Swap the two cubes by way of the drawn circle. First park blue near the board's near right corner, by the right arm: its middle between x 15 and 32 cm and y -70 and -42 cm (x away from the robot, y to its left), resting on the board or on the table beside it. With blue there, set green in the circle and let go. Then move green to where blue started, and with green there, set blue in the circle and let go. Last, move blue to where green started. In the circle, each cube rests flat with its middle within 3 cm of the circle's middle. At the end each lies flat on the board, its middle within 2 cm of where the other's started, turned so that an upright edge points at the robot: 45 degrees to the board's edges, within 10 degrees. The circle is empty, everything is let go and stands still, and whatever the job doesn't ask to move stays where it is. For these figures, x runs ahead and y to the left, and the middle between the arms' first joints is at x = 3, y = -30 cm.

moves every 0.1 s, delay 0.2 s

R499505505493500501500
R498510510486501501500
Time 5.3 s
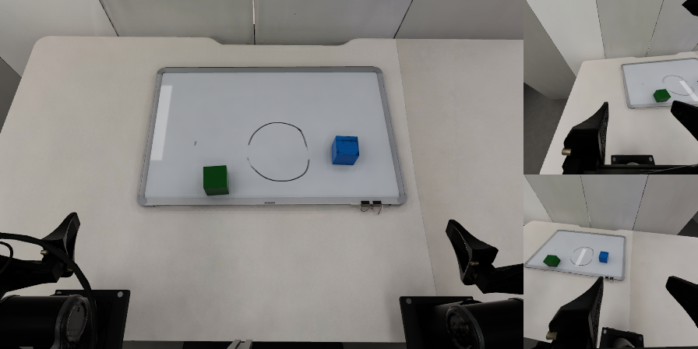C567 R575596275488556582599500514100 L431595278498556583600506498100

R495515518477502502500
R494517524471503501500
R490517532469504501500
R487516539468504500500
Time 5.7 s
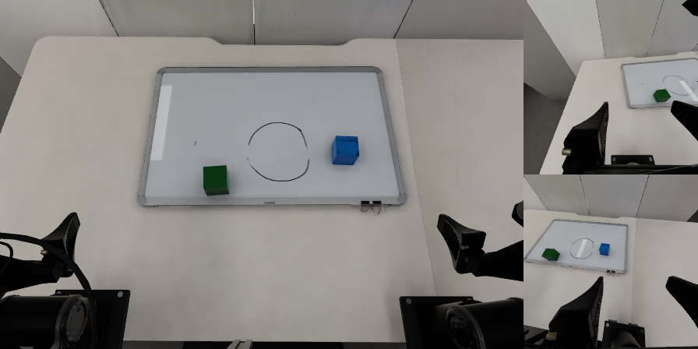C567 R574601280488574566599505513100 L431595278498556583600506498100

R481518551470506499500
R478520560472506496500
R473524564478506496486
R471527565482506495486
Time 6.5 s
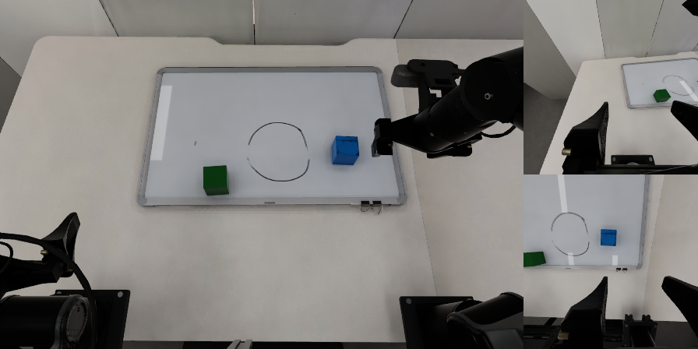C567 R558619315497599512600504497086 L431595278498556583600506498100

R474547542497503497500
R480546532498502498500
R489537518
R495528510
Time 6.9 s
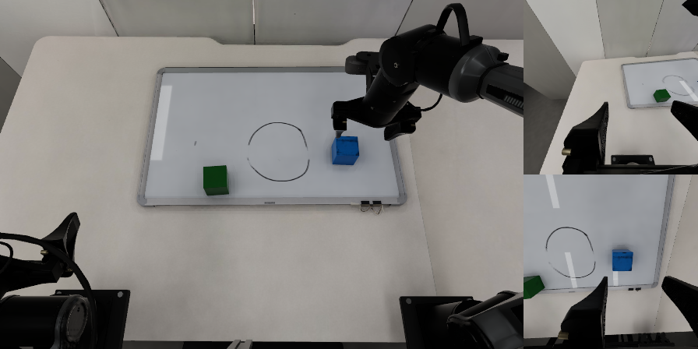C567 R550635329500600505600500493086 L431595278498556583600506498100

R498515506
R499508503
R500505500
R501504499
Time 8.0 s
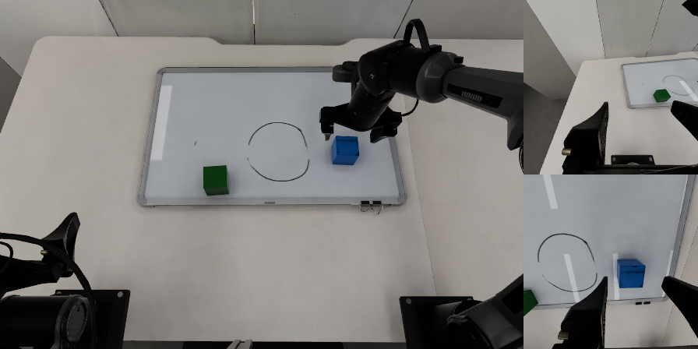C567 R548641332501600506600500493086 L431595278498556583600506498100

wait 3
R501510499
R501520497
R502533495500499500500
R502541495
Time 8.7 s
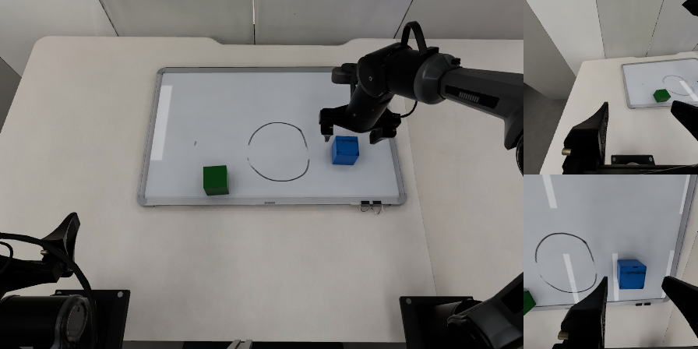C567 R548643332501600506600500493086 L431595278498556583600506498100

R502535497
R502526499
R502513501501500500460
R502505501501500500460
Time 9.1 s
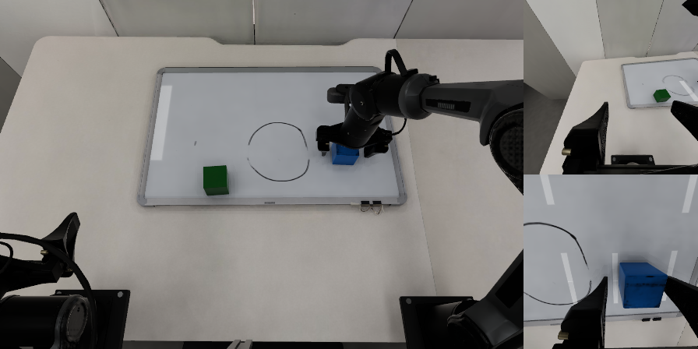C567 R549656330501600506600499494086 L431595278498556583600506498100

R502501501500500500460
R502501500500501500460
R502501500500501500460
R502500500500501500460
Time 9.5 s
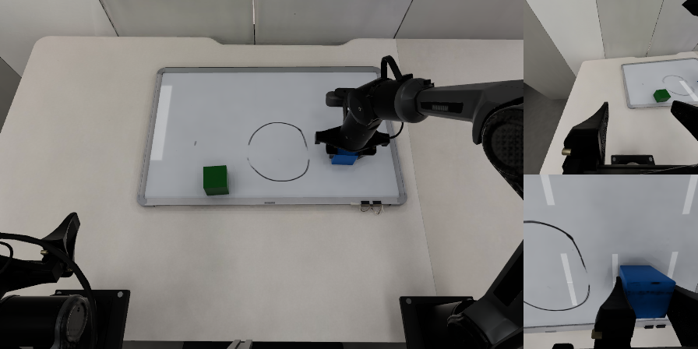C567 R549657330501600506600499495048 L431595278498556583600506498100

R502501500500501500460
R502491500500499500490 L502508506493500497500
R502482500500498500490 L504516511485500494500
R502464493500489500490 L510525519475500491500
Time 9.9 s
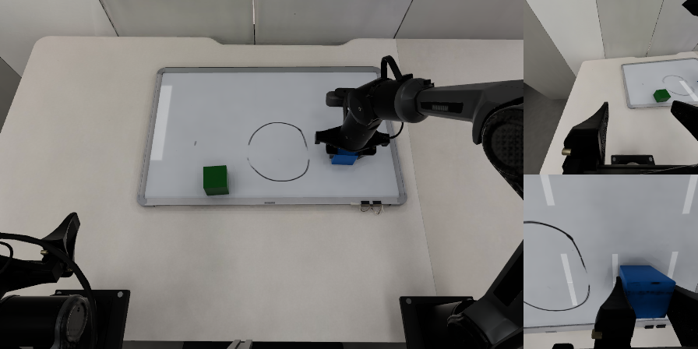C567 R549657330501600506600499495048 L431595278498556583600506498100

R501447488500482500490 L514530525470499490500
R498455464499475500490 L521529531469497491500
R498473466499482500490 L520516525480498494500
R497487452498480500490 L525515530480496496500
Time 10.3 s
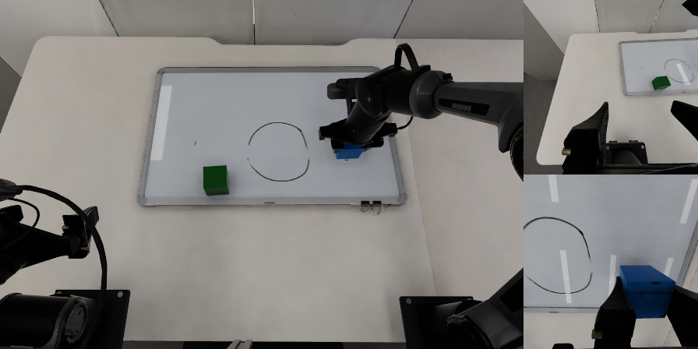C567 R549647328500600508600499507048 L434605284503579561600498497100

R497492441498477501490 L534520540479495499500
R495494429499472501490 L547525550477495501500
R493496428501470502490 L558528551482495501486
R492498430501470502490 L562529550487495502486
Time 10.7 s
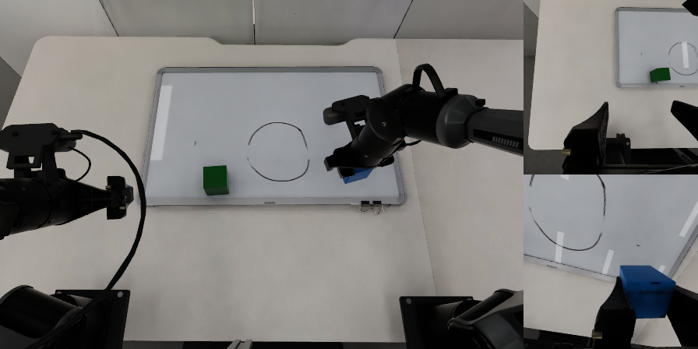C567 R548642307499600504593499536048 L445614295503595532600496503100

R494510446501474502490 L563534545492496502493
R495523461501477502490 L563537541495497502500
R496525481502484502490 L554542532498498501500
R496522494502488502490 L545545524499498500500
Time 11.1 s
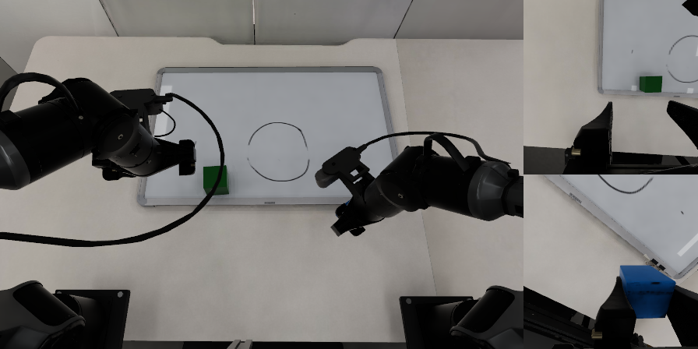C567 R546644288497600503580500560048 L463624308498598518600501507087

R497513500501493501490 L528538514
R498506500501496501490 L515530508
L507516505
L504508503
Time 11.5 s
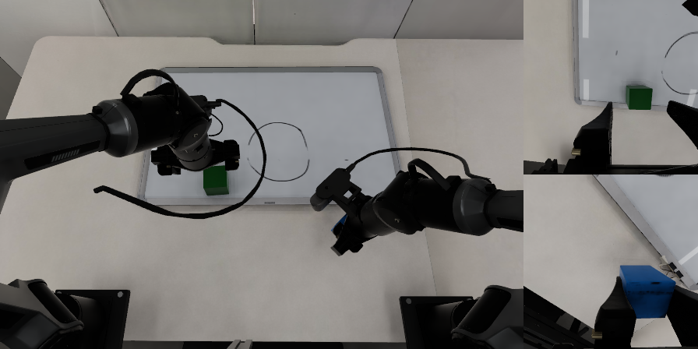C567 R545651285495600504573501569048 L476639315497599515600502509087

L502504501
L501502500
L501502499
L501502499
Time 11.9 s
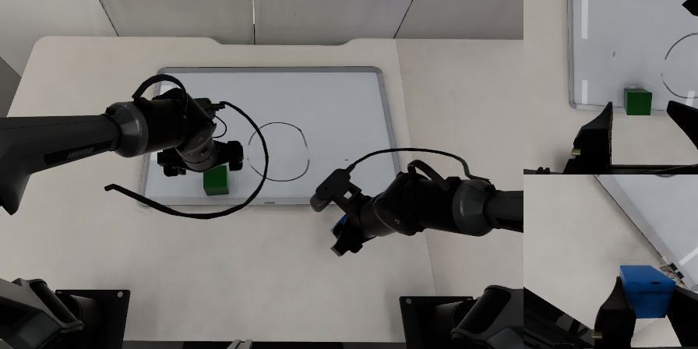C567 R545651285495600505572501569048 L477641315497599516600501509087

L501502499
L501502500
L501502500
hold
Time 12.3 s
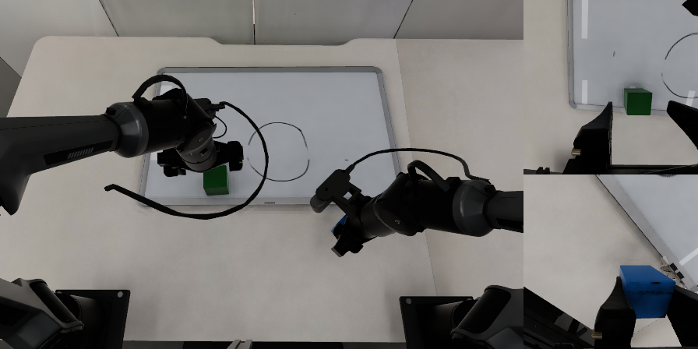C567 R545651285495600504572501570048 L477641315497599516600501509087

L501502500
L501502500
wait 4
R500509501 L502510499500501500500
R500517501 L505520498500502500500
R500523501 L506533497
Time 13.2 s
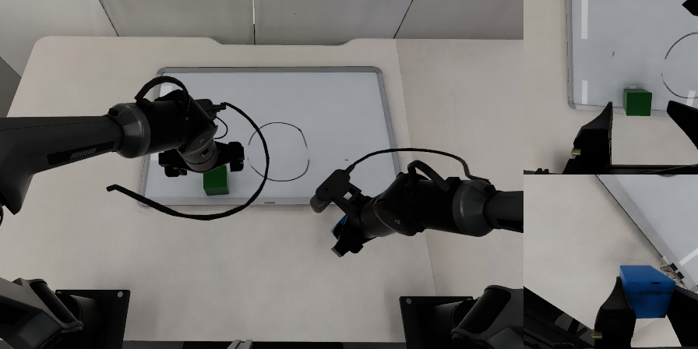C567 R545652285495600505572501570048 L478642315497599516600501508087

R500524501 L507540497500502500500
R500519501 L505534498
R500514502 L503525500
R501507502500502500533 L501512501501500500460
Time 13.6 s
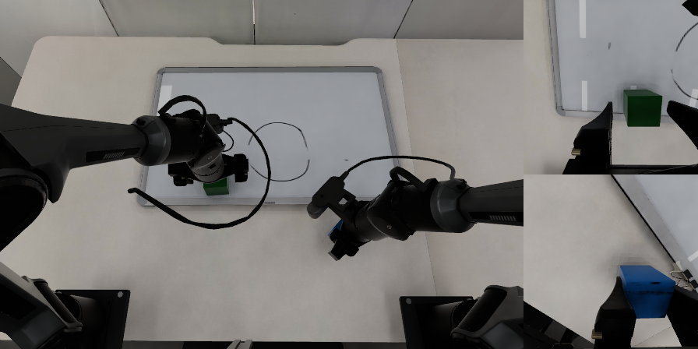C567 R545658285495600504570501572048 L479652314497599516600502506087

R502503501500502500533 L501505501501500500460
R502500500500502500526 L500501500500500500460
R502498500499502500507 L500500500500500500460
R503482499 L500500500500500500460
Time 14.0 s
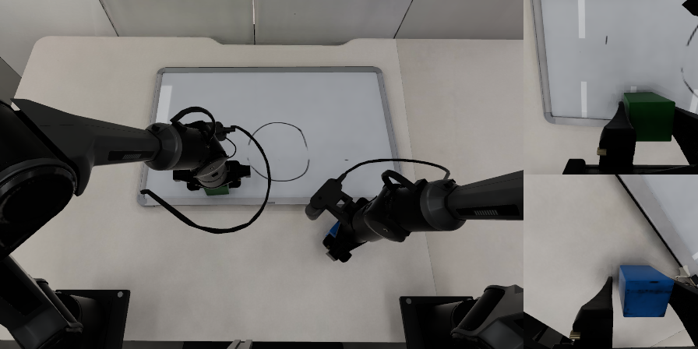C567 R544660285494600505570500572079 L480657314497599517600502506048

R505466498 L500500500500500500460
R506449497 L500488500500502500460
R506440496499502499500 L500477500500504500490
R506446495 L503453502500515500490
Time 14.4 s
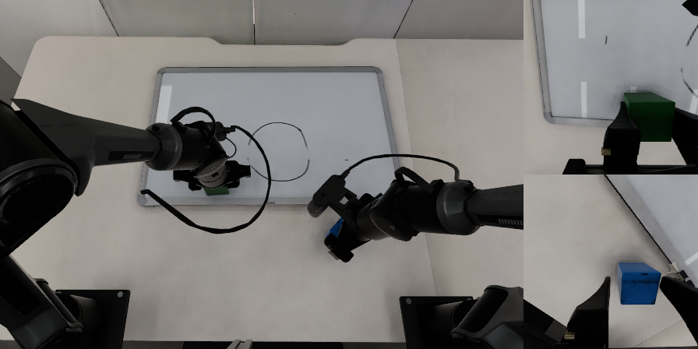C567 R545652285493600506570500572079 L480657314497599517600502506048

R505456494 L507434504499523500490
R503474495 L530443519499531499490
R501487497 L550461531499534499490
R500494499 L564481540499535499490
